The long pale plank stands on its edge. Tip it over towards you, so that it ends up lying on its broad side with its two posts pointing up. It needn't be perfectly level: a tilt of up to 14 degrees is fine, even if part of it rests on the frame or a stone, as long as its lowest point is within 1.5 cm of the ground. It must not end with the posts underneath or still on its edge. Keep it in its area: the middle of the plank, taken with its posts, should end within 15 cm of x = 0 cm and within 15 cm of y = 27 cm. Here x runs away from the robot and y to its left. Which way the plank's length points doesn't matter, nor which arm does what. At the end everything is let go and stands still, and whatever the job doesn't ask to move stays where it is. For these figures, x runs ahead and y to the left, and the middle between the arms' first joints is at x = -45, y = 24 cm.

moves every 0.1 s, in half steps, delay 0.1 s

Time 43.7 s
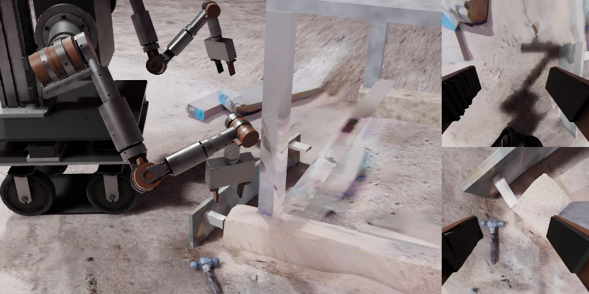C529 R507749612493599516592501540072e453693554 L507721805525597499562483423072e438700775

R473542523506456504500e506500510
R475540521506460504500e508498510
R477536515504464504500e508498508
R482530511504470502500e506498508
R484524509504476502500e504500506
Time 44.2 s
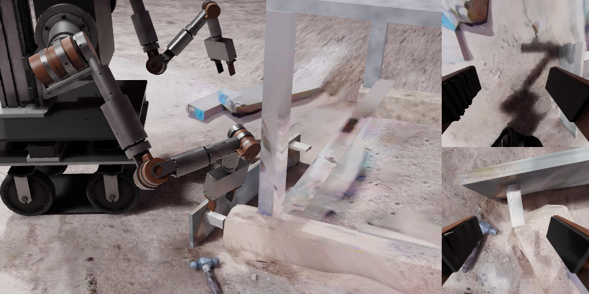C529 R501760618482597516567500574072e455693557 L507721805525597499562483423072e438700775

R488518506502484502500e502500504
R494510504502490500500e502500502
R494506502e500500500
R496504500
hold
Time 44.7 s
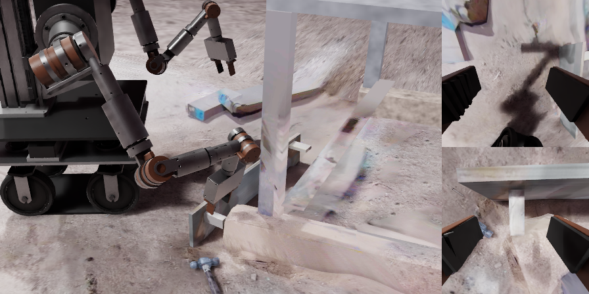C529 R499762619480597516561500579072e455692558 L507721805525597499562483423072e438700775

hold
R496502500
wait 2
R496512502500502502484
R494524504500502502484
R492526504502500502495
R492526504
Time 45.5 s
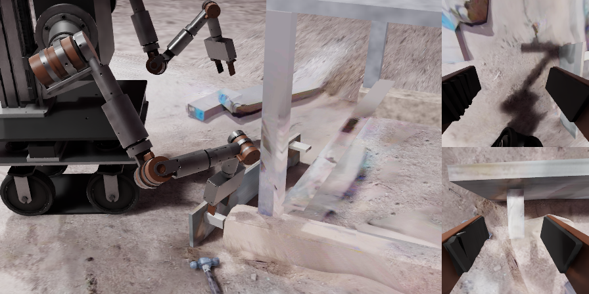C529 R499765620480597516561500579058e455693558 L507721805525597499562483423072e438700775

R496516504
R496514504502500502500
R494518504
R494518502502500504500
R496516502
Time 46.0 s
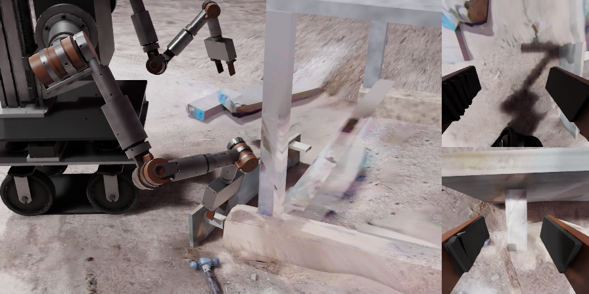C529 R497770620478596517561500579057e453694560 L507721805525597499562483423072e438700775

R496514504
R494514504
R496510502502502502500
R498510502
R498510502
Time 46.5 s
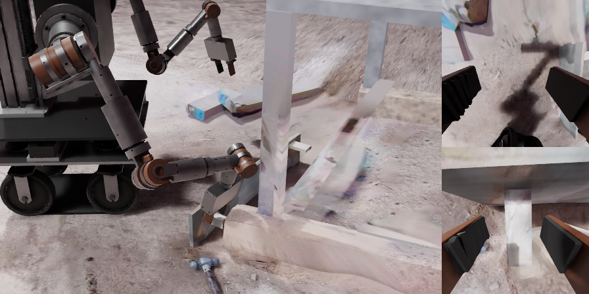C529 R496774621476595519562500579057e453695561 L507721805525597499562483423072e438700775

R496508502
R496508502
R498508502
R498506502
R498506502
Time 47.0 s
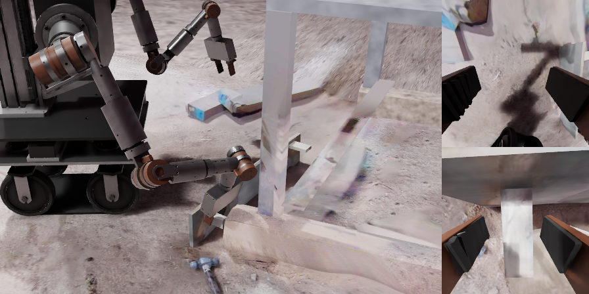C529 R496776622476595519562500578057e452696562 L507721805525597499562483423072e438700775

R498506502
R498504500
R498504500
R498504502
R498504502
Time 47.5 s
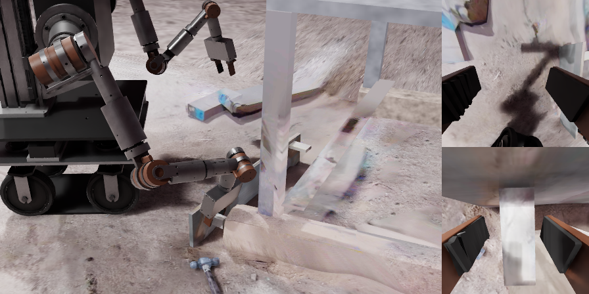C529 R496777622476595519562500578057e452696562 L507721805525597499562483423072e438700775

R498504500
R498504500
R500504502
R500504502
R498504500
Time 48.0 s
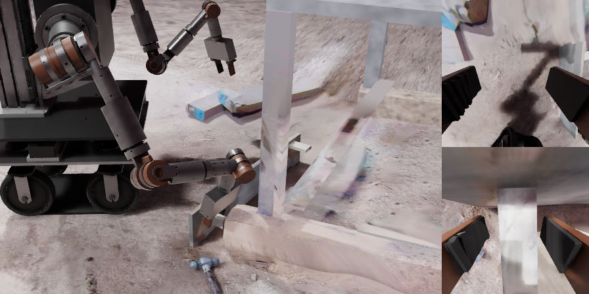C529 R495778622476595519562500578057e452697563 L507721805525597499562483423072e438700775

R498506500
R498504502
hold
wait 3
R500500500500500500495
R500500500500500500495
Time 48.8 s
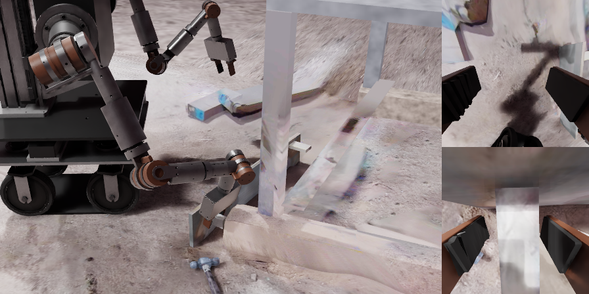C529 R495779622476595519562500578055e451697563 L507721805525597499562483423072e438700775

R500500500500500500493
R500500500500500500493
R500500500500500500493
R500500500500500500493
R500500500500500500493
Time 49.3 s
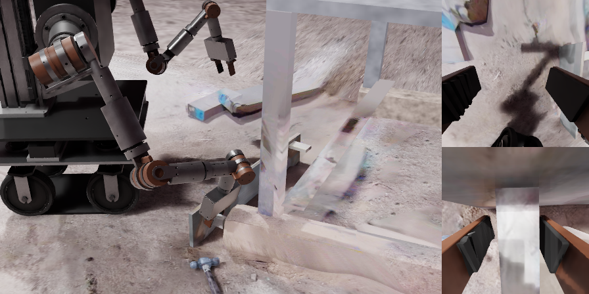C529 R495779622476595519562500578045e451697563 L507721805525597499562483423072e438700775

R500500500500500500493
R500500500500500500493
R500500500500500500493
R500500500500500500493
R502500500500500500493
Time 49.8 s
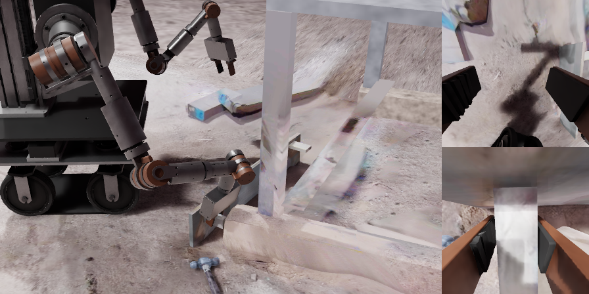C529 R495779623477595519562499579033e451697563 L507721805525597499562483423072e438700775

R500500500500500500493
R500500500500500500493
R498500500500500500493
R500500500500500500495
R500500498498502500507
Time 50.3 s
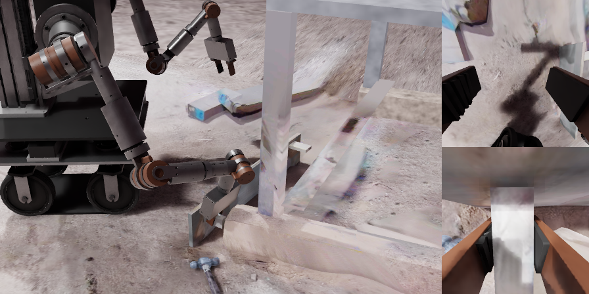C529 R495779623477595520561499579028e451697563 L507721805525597499562483423072e438700775

hold
hold
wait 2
R496496504496500494500
R492492508490500488500
R486490509485500481500
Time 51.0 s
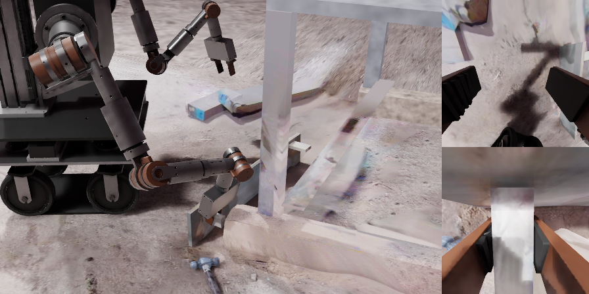C529 R494779624479596517561499579028e450697563 L507721805525597499562483423072e438700775

R484486511481498475500
R484488509479498473500
R488492508479496473500
R492494506481496473500
R496494504481494473500
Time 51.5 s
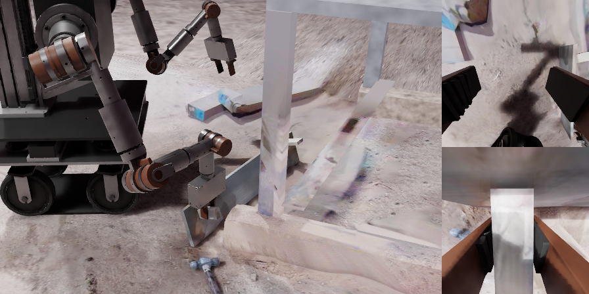C529 R491776626503600498559499581028e446700563 L507721805525597499562483423072e438700775

R494496502481496473500
R494498504481496473500
R488502510483496473500
R481504515483496475500
R475506517489500486500
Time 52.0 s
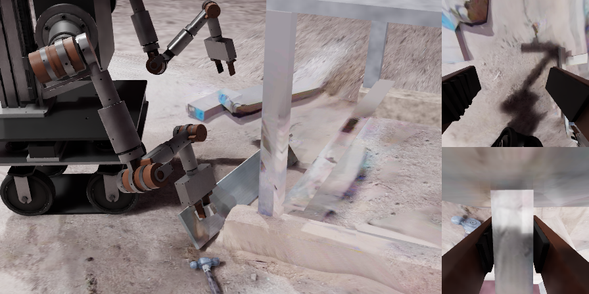C529 R489776627529594480556500583028e441703568 L507721805525597499562483423072e438700775

R475506519496500494500
R477506517496498496500
R486504511
R488504512
R481506515
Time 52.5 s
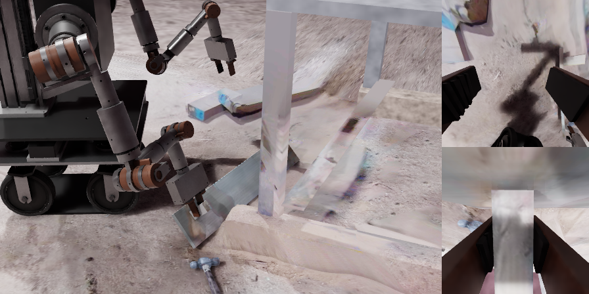C529 R485777630535590475558500581027e437706574 L507721805525597499562483423072e438700775

R479508515
R488506510500498502500
R486508509
R481510513
R481512515
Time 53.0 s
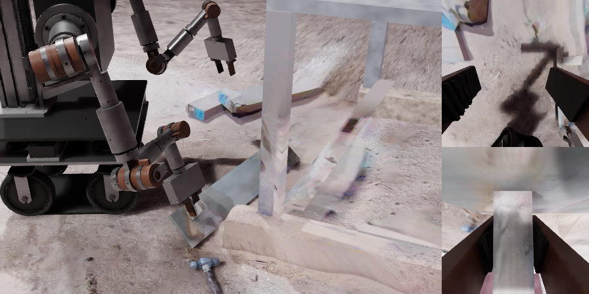C529 R481779632535590475559499581027e435707576 L507721805525597499562483423072e438700775

R488508510
R490508508
R488512510
R488512510498498500500
R488510508
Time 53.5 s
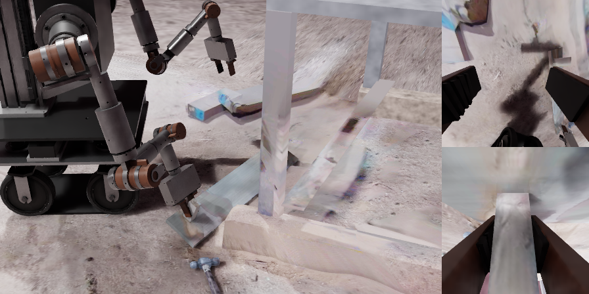C529 R477782635535590475559499581027e433708579 L507721805525597499562483423072e438700775

R492508508
R494508506
R494510504
R494510504
R494508504
